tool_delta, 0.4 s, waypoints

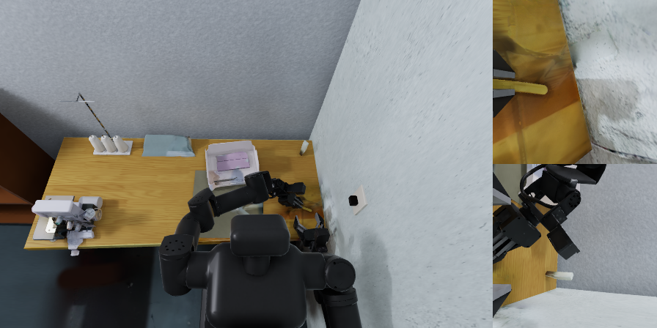R 259 1162 386, -14 24 96, 99 2 14, 78. L 266 1318 494, 68 71 -18, -26 0 -97, 12. Camera 1338, 1 88 48, 100 -1 0

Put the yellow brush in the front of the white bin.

R500500500500500500501 L457502356519500481488
